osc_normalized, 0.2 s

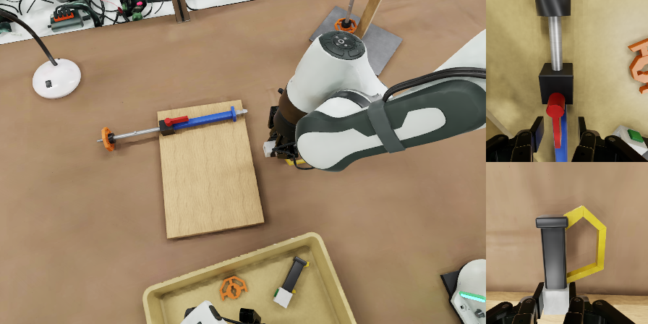R 443 -146 63, 0 21 -98, -100 1 0, 31. L 32 2 36, -11 -32 -94, 95 -33 0, 44. Camera 156 3 778, 35 -8 -93, -24 -97 0

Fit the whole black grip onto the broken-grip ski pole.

[0.313, -0.017, -0.019, 0.001, 0.001, -0.017, 1.00, 0.003, -0.003, 0.259, 0.000, 0.000, 0.000, -0.01]
